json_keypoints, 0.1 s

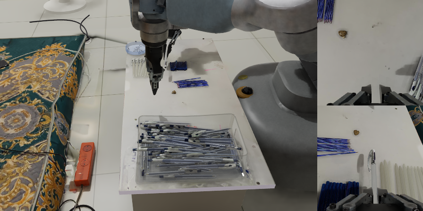R 436 -85 39, 9 70 -71, 98 5 17, 8. L 456 173 71, 2 -7 -100, -29 95 -7, 13. Camera 384 906 609, 6 -77 -63, -100 -7 -1
{"right": {"points": [424.4, -168.7, 124.6, 421.8, -85.7, 36.9, 449.2, -84.4, 41.7]}, "left": {"points": [453.4, 181.7, 190.3, 451.5, 189.3, 69.4, 461.2, 157.5, 71.8]}}

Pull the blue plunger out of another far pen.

{"right": {"points": [425.0, -169.5, 124.4, 425.4, -86.5, 37.1, 447.0, -85.5, 40.9]}, "left": {"points": [465.9, 214.4, 191.6, 464.1, 227.4, 71.1, 469.1, 194.7, 72.1]}}
